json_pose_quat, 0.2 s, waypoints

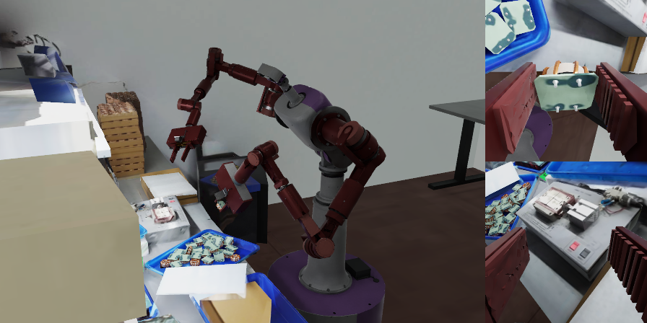R 656 -154 217, 49 67 -56, 68 -69 -23, 49. L 574 188 144, 21 -59 -78, 19 -76 62, 35. Base. Head 0 55. Camera 1019 1663 873, -32 -88 -34, -94 34 0
{"right": {"position": [0.656, -0.154, 0.217], "rotation": [0.270, -0.836, -0.283, -0.385], "gripper": 0.049}, "left": {"position": [0.574, 0.188, 0.144], "rotation": [0.323, 0.935, 0.128, 0.070], "gripper": 0.035}, "base": [0.000, 0.000, 0.000], "head": [0.000, 0.956]}

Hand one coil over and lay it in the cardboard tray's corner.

{"right": {"position": [0.647, -0.133, 0.213], "rotation": [0.320, -0.783, -0.337, -0.414], "gripper": 0.048}, "left": {"position": [0.586, 0.146, 0.156], "rotation": [0.421, 0.904, 0.073, 0.031], "gripper": 0.025}}
